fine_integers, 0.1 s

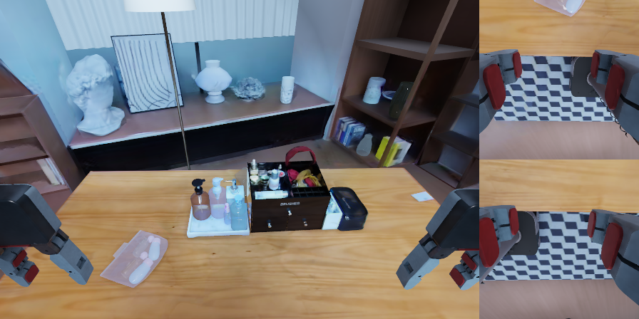R 335 -435 281, -2 -1 -100, -5 -100 1, 105. L 340 416 296, 0 -1 -100, -1 -100 1, 106. Base. Head 0 36. Camera 74 -1 812, 81 0 -58, 0 -100 -1
33469,-43545,28099,31280,-722,-266,10499,33994,41571,29573,31352,-112,32,10600,0,0,0,0,6203

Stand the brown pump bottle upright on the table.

33467,-43544,28098,31277,-739,-278,10466,33983,41565,29572,31349,-138,14,10600,951,-371,-67,0,6203
